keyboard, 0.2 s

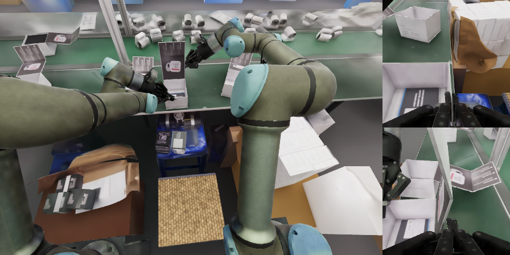R -21 594 723, -76 64 -8, -10 1 99, 0. L -73 653 561, 76 64 7, 10 0 -100, 4. Camera 737, 3 86 52, 100 -4 0

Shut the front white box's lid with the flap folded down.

R> d1 r8 s8 L> x4
